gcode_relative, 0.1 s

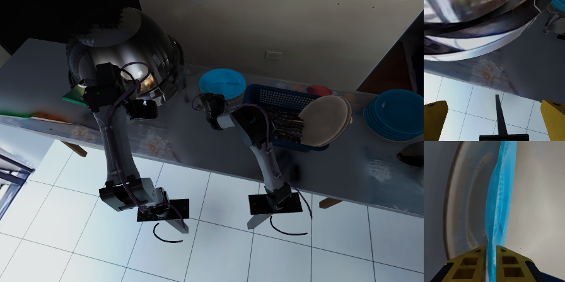R 529 -40 55, 90 -25 -37, 36 -5 93, 6. L 277 270 310, 45 -3 -89, -1 -100 2, 93. Camera -186 26 934, 47 -1 -88, -5 -100 -2

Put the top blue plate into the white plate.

T1 G91 G1 X-1.2 Y-0.1 Z0.1 A0.9 B2.1 C0.9 S25.7
